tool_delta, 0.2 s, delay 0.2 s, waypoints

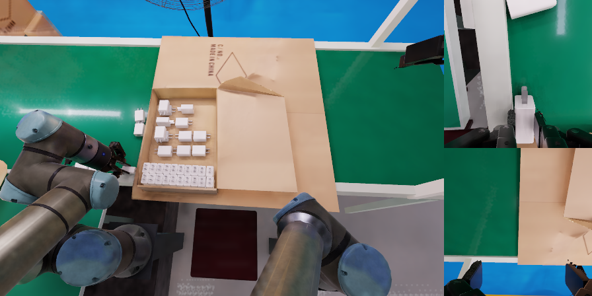R 369 323 290, 3 86 51, -100 1 4, 87. L -348 709 200, 20 98 -2, 11 0 99, 22. Camera 750, -2 93 36, 100 2 0

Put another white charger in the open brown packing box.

L493500469500500500479
